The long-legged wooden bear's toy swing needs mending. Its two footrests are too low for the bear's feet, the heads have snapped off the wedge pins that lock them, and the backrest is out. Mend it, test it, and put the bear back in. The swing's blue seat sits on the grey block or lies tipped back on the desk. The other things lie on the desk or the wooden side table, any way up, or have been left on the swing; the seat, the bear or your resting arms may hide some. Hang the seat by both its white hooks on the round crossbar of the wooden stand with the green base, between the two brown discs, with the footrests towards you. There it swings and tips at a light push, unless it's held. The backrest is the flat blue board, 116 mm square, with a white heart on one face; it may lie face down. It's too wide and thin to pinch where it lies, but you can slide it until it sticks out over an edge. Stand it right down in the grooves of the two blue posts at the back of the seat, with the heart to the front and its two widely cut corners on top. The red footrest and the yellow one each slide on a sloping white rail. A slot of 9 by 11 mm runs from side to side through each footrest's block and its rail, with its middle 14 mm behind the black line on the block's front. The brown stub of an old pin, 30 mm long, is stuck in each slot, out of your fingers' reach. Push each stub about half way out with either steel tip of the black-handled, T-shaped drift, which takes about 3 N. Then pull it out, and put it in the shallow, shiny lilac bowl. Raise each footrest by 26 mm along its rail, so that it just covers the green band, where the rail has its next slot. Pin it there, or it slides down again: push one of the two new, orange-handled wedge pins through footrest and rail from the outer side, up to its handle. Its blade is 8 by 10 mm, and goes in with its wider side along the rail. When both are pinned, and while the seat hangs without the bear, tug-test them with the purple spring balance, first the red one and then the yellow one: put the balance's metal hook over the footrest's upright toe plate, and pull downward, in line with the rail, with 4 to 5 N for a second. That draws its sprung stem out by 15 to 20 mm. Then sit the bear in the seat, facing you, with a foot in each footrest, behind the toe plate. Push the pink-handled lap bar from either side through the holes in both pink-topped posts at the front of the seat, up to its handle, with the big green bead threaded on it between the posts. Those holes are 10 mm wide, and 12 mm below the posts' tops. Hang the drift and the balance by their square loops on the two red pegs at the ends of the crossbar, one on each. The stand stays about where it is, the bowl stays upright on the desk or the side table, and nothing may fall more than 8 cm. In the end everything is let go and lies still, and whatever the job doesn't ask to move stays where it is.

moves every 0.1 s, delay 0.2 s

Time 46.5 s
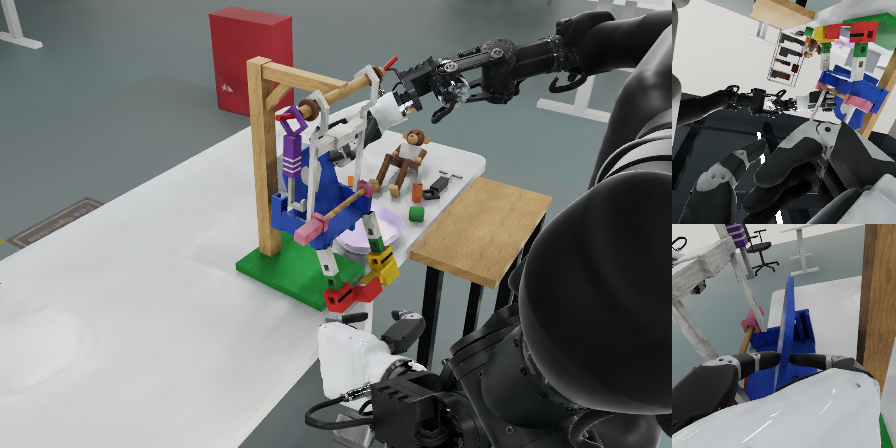C534 R497618475457532415415519550007e604580507 L512619383532506595409529529029e533545300

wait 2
R500494500
R500489500
R500482500
R500480501
R499476501
